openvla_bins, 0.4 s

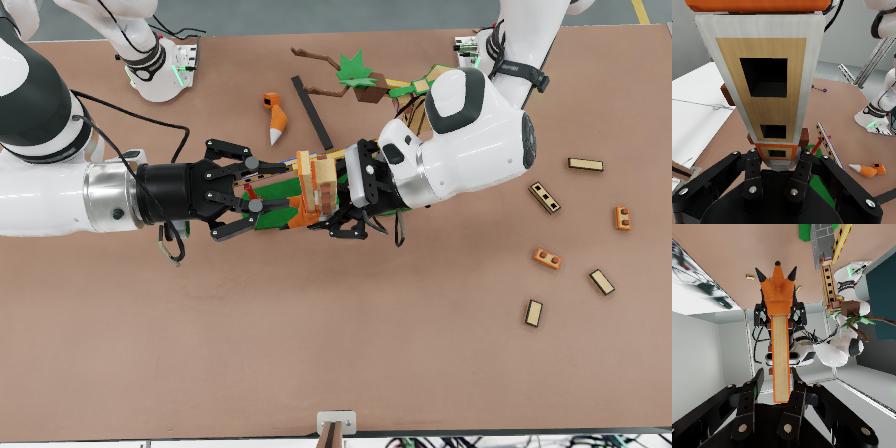R -76 -52 542, 98 -8 19, -12 -97 23, 47. L -39 -22 694, -81 23 54, -11 -96 25, 53. Camera 1046, -2 -34 -94

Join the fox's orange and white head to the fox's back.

124 128 127 128 128 128 132 128 128 128 128 128 128 35
